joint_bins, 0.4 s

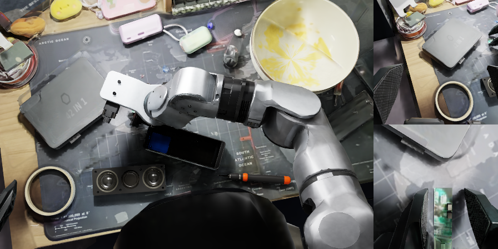R joints -65 -14 60 11 74 62 -23, 262 71 13, 25 39 -88, 86 -52 1, 35. L joints 22 40 72 -46 -19 70 -80, 164 283 181, 75 -30 -59, -36 -93 1, 82. Camera 104 6 719, 15 -3 -99, -19 -98 0

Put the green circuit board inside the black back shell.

128 127 128 127 128 128 129 0 128 128 128 128 128 128 128 255
